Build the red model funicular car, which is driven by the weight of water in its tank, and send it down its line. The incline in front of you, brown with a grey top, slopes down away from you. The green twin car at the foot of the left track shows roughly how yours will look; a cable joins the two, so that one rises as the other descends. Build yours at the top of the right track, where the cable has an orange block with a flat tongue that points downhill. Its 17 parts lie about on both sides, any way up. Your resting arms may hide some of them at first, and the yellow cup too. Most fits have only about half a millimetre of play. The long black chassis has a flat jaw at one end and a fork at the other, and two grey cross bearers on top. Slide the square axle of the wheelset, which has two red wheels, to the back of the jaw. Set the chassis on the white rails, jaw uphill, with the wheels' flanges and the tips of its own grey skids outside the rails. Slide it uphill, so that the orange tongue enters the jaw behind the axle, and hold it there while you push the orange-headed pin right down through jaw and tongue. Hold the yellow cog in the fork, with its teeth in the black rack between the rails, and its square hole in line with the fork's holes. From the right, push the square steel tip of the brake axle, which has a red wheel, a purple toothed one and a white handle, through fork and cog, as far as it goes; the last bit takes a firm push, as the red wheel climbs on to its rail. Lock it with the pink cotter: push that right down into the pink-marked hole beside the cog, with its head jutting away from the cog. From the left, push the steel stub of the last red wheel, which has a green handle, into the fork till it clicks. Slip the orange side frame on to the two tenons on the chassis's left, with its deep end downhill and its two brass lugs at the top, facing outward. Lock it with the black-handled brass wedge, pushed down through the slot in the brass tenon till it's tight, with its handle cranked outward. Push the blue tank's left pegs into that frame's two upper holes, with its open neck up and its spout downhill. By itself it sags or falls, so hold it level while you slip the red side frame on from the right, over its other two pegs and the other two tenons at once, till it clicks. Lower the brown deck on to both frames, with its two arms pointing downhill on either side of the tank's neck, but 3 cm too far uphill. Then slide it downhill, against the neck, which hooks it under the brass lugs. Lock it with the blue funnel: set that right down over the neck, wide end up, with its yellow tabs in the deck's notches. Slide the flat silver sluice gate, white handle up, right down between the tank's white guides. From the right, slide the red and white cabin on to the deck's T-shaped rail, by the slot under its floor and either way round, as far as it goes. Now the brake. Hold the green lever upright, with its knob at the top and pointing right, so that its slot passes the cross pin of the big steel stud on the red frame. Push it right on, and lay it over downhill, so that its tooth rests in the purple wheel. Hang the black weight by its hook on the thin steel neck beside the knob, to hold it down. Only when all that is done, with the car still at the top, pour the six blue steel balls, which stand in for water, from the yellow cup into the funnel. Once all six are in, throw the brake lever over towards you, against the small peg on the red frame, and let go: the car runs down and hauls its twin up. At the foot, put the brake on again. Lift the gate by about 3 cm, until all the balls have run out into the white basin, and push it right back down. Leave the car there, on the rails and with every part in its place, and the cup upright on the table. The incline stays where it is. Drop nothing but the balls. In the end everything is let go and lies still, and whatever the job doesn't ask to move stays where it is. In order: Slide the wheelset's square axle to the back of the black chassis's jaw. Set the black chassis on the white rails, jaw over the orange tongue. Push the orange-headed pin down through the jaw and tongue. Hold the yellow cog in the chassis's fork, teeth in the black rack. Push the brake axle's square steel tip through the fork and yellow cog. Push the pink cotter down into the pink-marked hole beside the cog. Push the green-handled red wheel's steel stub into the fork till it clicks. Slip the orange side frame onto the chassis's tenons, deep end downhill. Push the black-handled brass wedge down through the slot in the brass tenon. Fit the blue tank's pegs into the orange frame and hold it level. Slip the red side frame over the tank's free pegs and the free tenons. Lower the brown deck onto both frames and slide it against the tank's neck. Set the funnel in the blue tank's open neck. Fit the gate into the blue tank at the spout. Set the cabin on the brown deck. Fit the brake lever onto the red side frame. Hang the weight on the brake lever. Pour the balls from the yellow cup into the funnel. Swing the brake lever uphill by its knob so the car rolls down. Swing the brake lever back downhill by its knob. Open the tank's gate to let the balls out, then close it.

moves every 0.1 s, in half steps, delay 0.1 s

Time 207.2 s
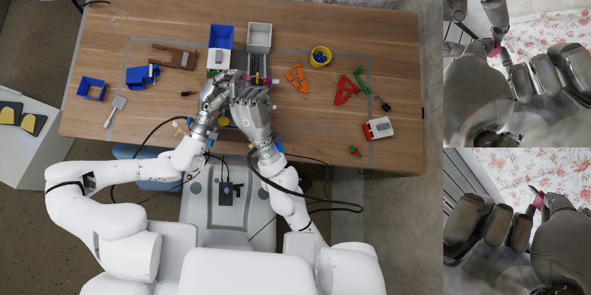C578 R514669327518513597535592481018e577709192 L512671328586450513511542590009e398678259

R502500500500500500515
hold
hold
hold
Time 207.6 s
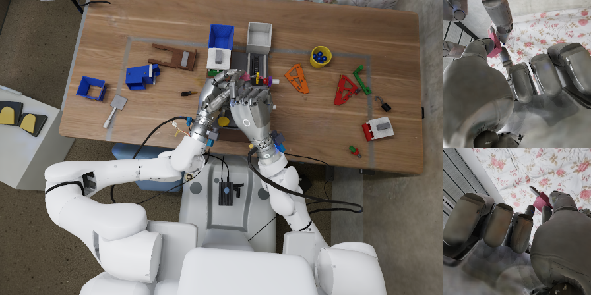C578 R514669327518513597534592481030e577709191 L512671328586451513511543590009e398678259

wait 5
R496498482
R493496469
R490496463
R494500478
R494500482
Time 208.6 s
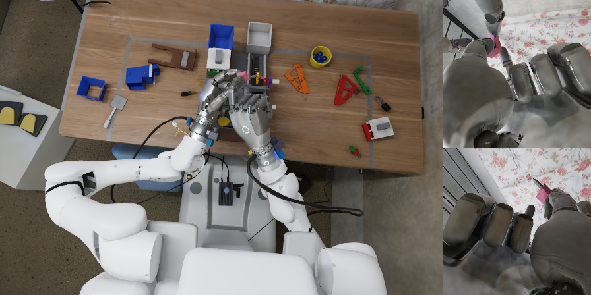C578 R513668321518513597535592482030e578707187 L512671328586451513511543590009e398678259

R494500482
R494500480
R494500482
R495500484
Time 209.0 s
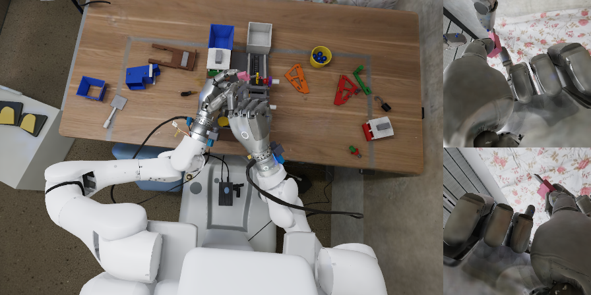C578 R512668318518513597535592482030e578706184 L512671328586451513511543590009e398678259

R495500484
R497500486
R497502490
R498502496
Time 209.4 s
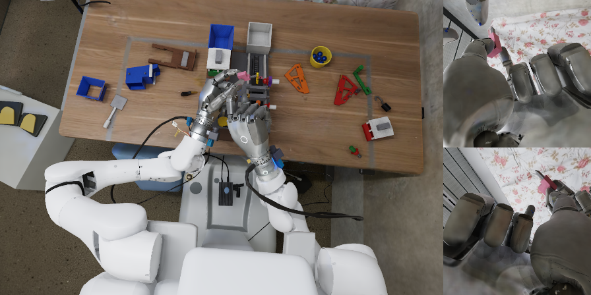C578 R512667316518513597535592482030e578705182 L512671328586451513511543590009e398678259

hold
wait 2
R528494501 L476482504500502502494
R557486503498498502500 L453462508500502504494
R577478503498500502500 L439450512503500508494
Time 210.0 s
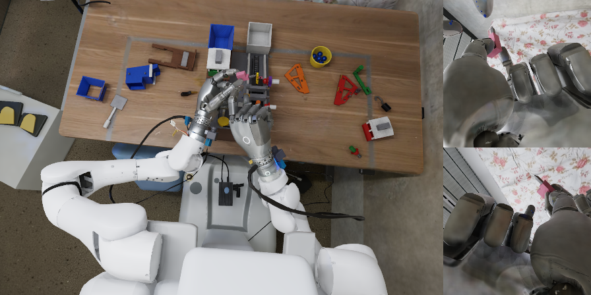C578 R515667316517514597534592481030e580704181 L510669329586451512512543589009e396675259

R556482501 L456460506503500506494
R552498515494498505500 L471476511503504512494
R557512529487494513500 L479490516502508520494
R570514536485494513500 L474490523504508524494
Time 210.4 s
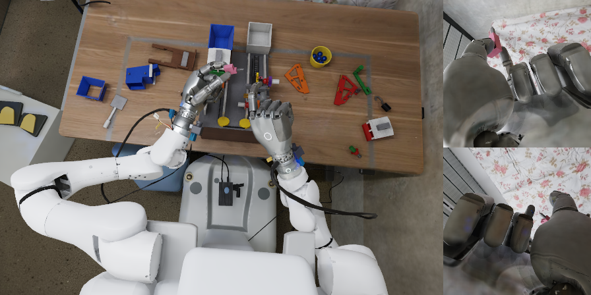C578 R526666318514519597529593477030e588701180 L502664330590457509511543589009e388664255

R546506524493498507500 L481488514505504516494
R543510528493498507500 L489494515504504518494
R544524538485492515500 L498504516502508524494
R550524543485494513500 L492502519504508524494
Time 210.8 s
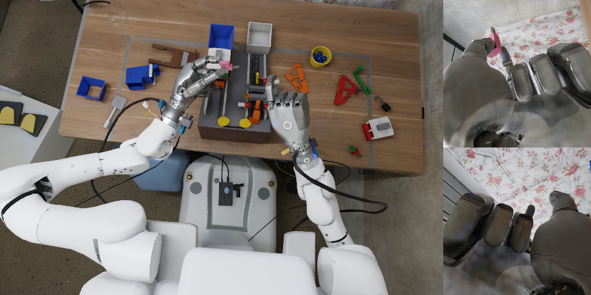C578 R535669323507529595521593470030e593699183 L500664333595470504510543590009e384654252

R550524545485494513500 L496502522508508521494
R531516529491496509500 L495502515503504516494
R537518533491498509500 L494504517502504520494e494510458
R529520531487494511500 L497508512500506522494e494512454
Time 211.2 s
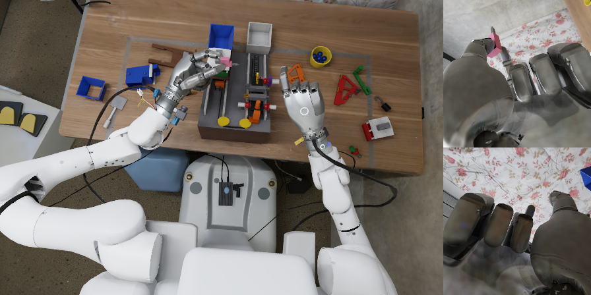C578 R542674330500539592514591462030e598699187 L500664336598481498509541591009e383650251

R542528544485494513500e527496536 L498520516499510532494e494506456
R543532550484492518500 L498530518500512540494e495498466
R541530546485494513500 L496526520500512538494e498496476
R539528547485494513500 L498526524502512540494e499500488
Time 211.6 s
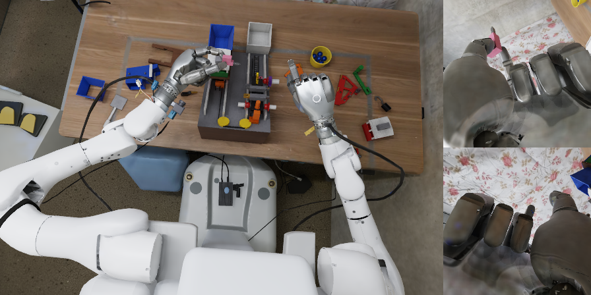C578 R548680338489549587506587452030e602698194 L501666338600494493509541591009e382651248

R539532551482492518500 L498524526502512538494
R536530545485496515500 L498512522502508526494
R535530547485496515500 L504508522504508522494
R529538552482492520500 L508512523504510526494e514546519
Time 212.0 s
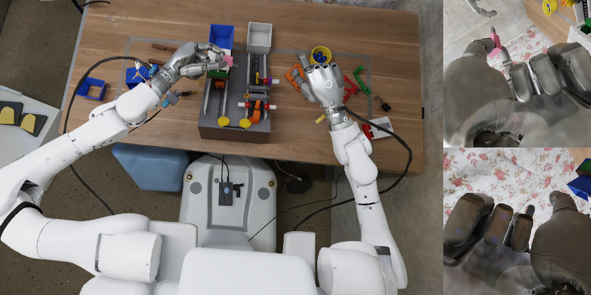C578 R555686346479556580498581442030e605698202 L501672342597518485506542590009e383652248

R528532546483492516500 L506506522504506522494e516550517
R524534546483492516500 L508500523504506520494
R521540552482492518500 L512510521504510524494
R520538546483494516500 L510506521504508520494
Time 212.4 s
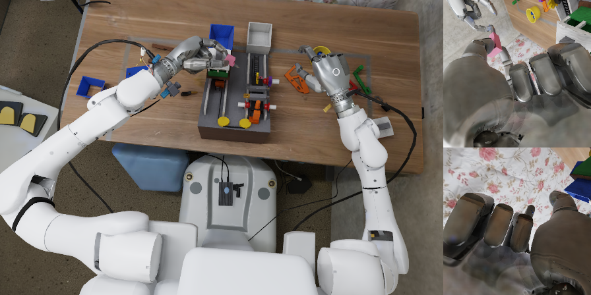C578 R559693355466562571492573432030e607697211 L503676345591535479505542591009e385659252

R508538545485494515500 L512504521504508520494e522524538
R499546550484492518500 L512512521504510524494e526522544
R495546549483492516500 L514508519504508520494
R471536535489494511500 L514506517504508520494
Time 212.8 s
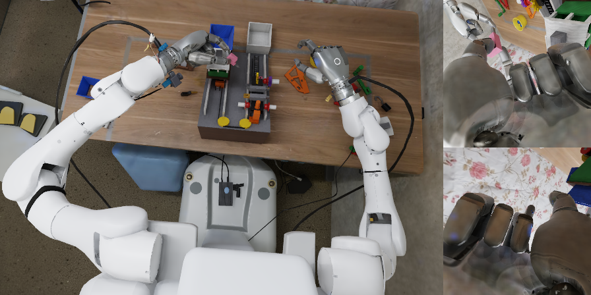C578 R561702363456565561487563423030e606697222 L505680349583550475504540591009e390662260

R448532525495496507500 L516512517502508520494
R431536519494496505500 L516512519502508522494
R453524512 L513504513503506514494
R480508504 L515510515504510520494
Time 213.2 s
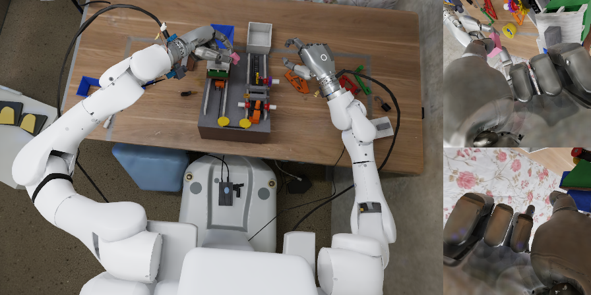C578 R552708368451566557487559420030e602699228 L507683351573562471503539592009e394662268

L518526520503512530494
L528530523503514534494
L532526525505514534494
L534530523503514536494
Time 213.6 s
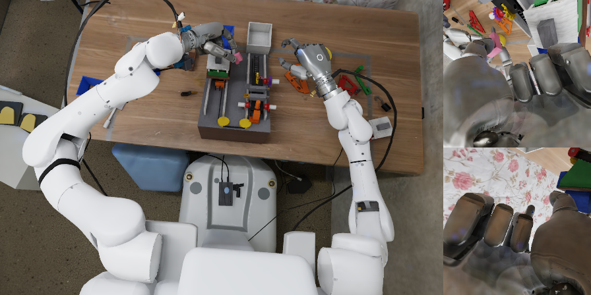C578 R550709368451566556487559420030e602700229 L510690355556576468502538593009e401659279

L534532523503516536494
L540534522503516536494
L540538524505514536494
L546546520503514534494
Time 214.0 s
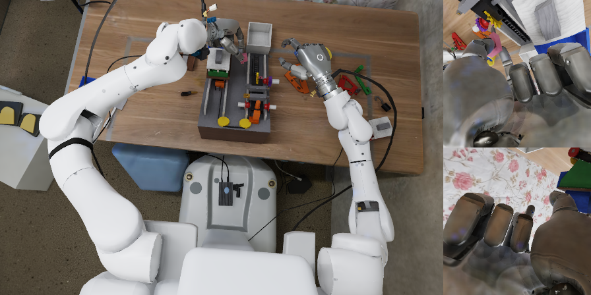C578 R550709368451566556487558420030e602700229 L516698360532588465502536593009e413653291

L550550517503514532494
L537538513502510524494
L543536504501506516494
L543540506501504510494
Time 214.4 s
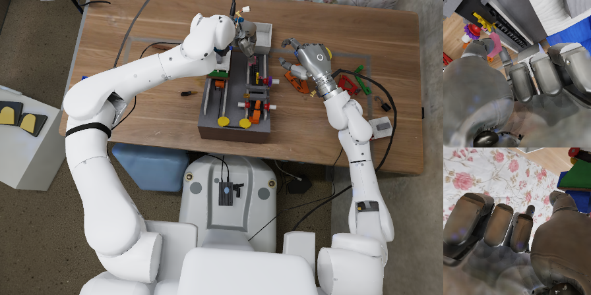C578 R550709368451566556487558420030e602700229 L524706363512593465503535594009e427648299

L546544500501504508494
L536536501501502506494
L524524500
L516522497
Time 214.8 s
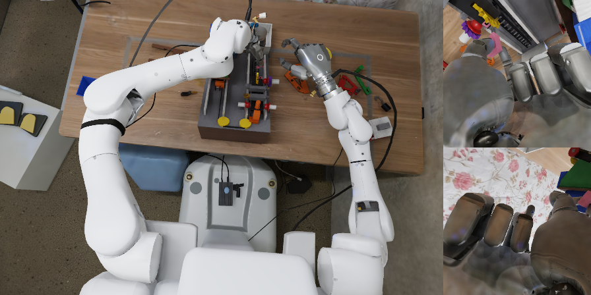C578 R550709368451566556487558420030e602700229 L532713363506594466503534594009e436649302

L512524497
L511524493
L509520493500500502494
L508518495
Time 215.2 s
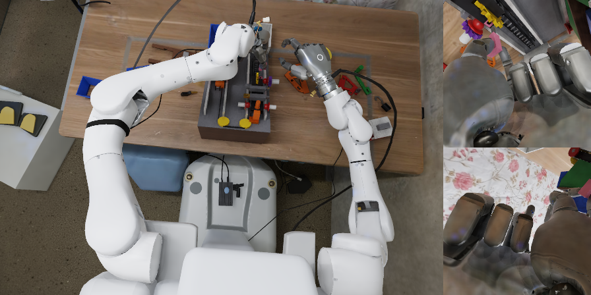C578 R550709368451566556487558420030e602700229 L534716363506594466503534594009e439651302

L510518495
L508518495
L508516495
L504512498
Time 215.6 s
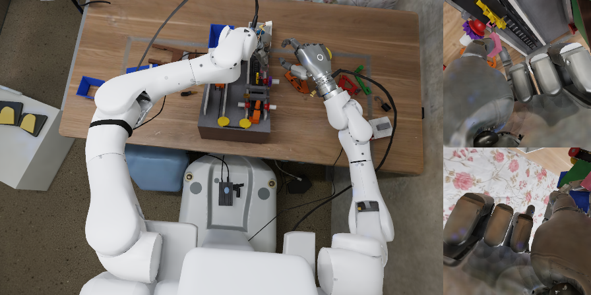C578 R550709368451566556487558420030e602700229 L536719362505594466503534594009e440652302

L500506500
L500504500
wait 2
L498502500500502498494
hold
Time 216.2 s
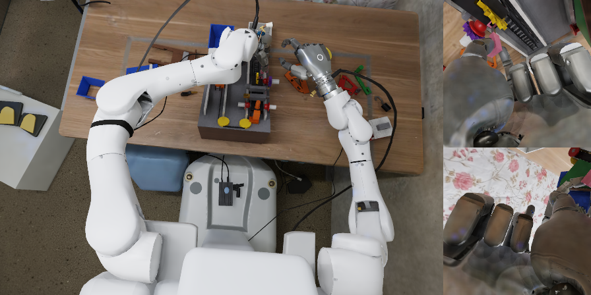C578 R550709368451566556487558420030e602700229 L536720362505594466503534594009e440653302

L496502500500502496494
L498500498499504494494
L498506496
L497510494
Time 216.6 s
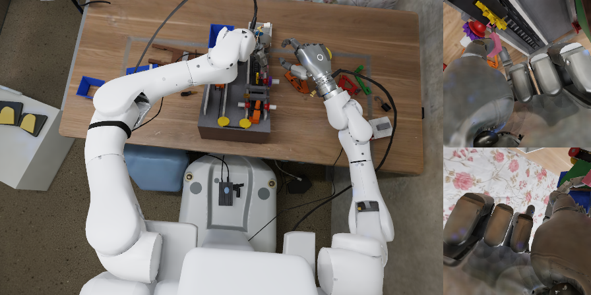C578 R550709368451566556487558420030e602700229 L536720362507594466506533594009e439653301

L499514492
L499516492
L497512494
L498508496
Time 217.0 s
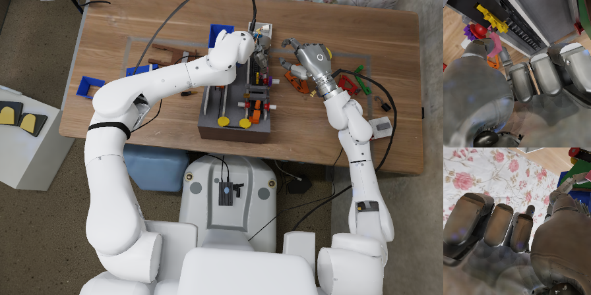C578 R550709368451566556487558420030e602700229 L536721361507594466507533594009e438655301

L498506496
L498506498
L498506498
L498506498
L498506498
L498506498
L498506498
L498506498
hold
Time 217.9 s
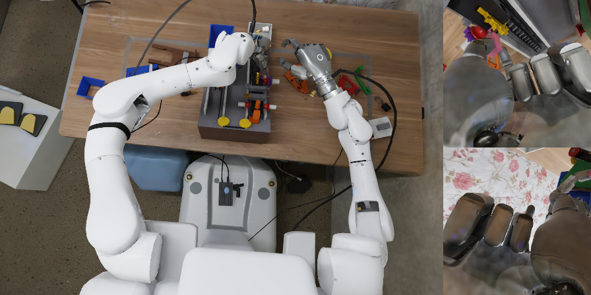C578 R550709368451566556487558420030e602700229 L536722360507594466506534594009e438655300

L498496504
L500496504
L500498502
L500502500
L500506498
L500508498
L498508498500498500494
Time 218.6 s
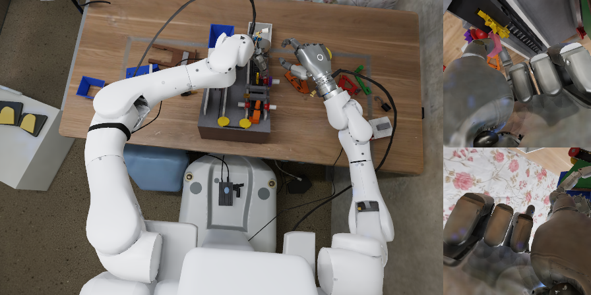C578 R550709368451566556487558420030e602700229 L536724360507594466506534594009e438656300

L498508498
L498508496
L497510494
L497508494
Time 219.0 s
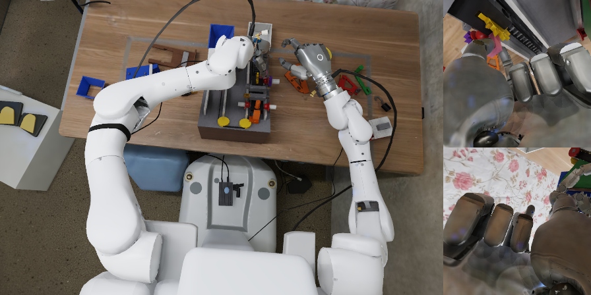C578 R550709368451566556487558420030e602700229 L536724360508594466506533594009e437656300

L497508494
L497508494
L497508494
L497508494
L497508494
L497508494
L497508494
L497508494
L497508494
L497508494
L497508494
L497508494
L497508494496500500516
L497508494496500500516
L497508494496500502510
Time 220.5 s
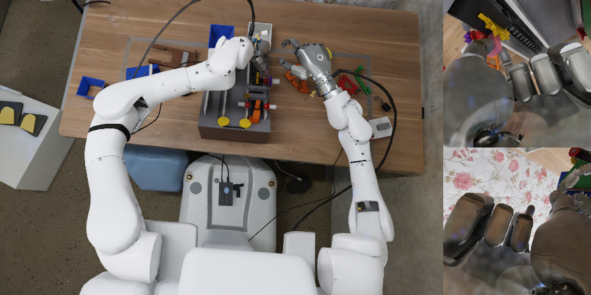C578 R550709368451566556487558420030e602700229 L535725359508594466506534594014e437657300

hold
L504494502
L506490503
L504492502
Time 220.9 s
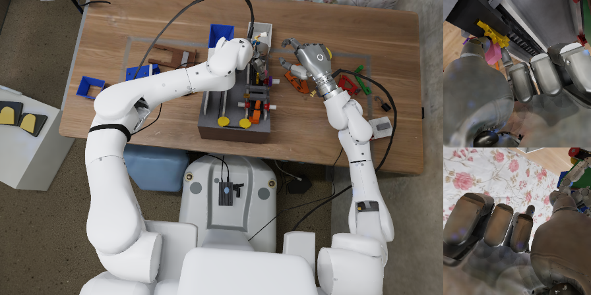C578 R550709368451566556487558420030e602700229 L535727359507593464505535593019e437657300

L504494502
L504494502
L502494502
L502494500
L502494500
L502494500
L502496502
L502496502
L502496502
L502496502
L502496502
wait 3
R518510480494504501500 L500488504
R539522462488508501500 L499478508
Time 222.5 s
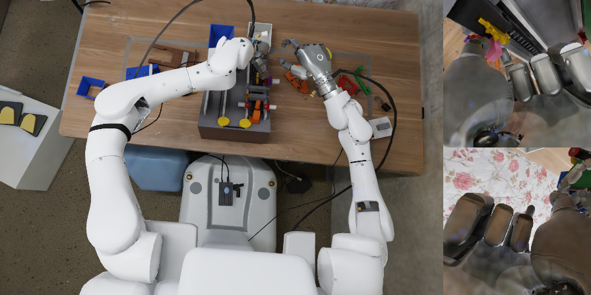C578 R551709368451566556486558420030e602700228 L535726359507593465505535594019e438656300

R551530449486510499500 L499470512
R535520465492506499500 L499480508
R533518463490506499500 L497480508
R540522456488508499500 L497478508
